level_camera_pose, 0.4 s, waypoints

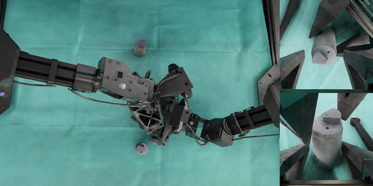R 30 775 118, -92 23 30, 31 0 95, 42. L 36 727 121, 2 100 1, 45 0 -89, 51. Camera 794, 5 98 22, 100 -5 0
R508694279408523530531500595042 L509682280502600501545500411051

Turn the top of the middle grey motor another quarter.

R507694280408523531532500595033 L509682280501600501545500411050
